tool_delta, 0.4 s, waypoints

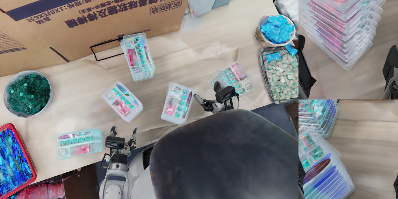R 225 792 193, -53 26 81, 85 15 51, 102. L -105 858 34, 8 31 95, 100 0 -9, 79. Camera 1024, 0 98 19, 100 0 0

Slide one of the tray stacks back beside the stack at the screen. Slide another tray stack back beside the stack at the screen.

R492493486501503502499 L491506502500500500499
